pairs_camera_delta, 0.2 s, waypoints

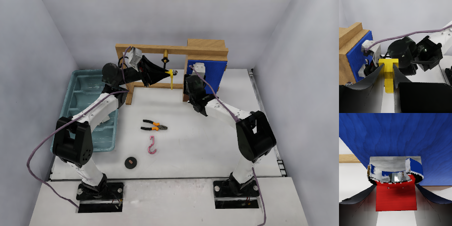R 118 -143 985, 3 -60 80, 100 4 -1, 46. L -14 -157 751, 97 -23 -13, 13 84 -54, 14. Camera 942, 1 -53 -85

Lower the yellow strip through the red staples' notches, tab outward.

R: position x=+1 y=+15 z=-9 rotation rx=+0.1 ry=-3.7 rz=-5.9 grip=-45 | L: position x=+0 y=+0 z=+2 rotation rx=-0.2 ry=-0.1 rz=+0.0 grip=-14
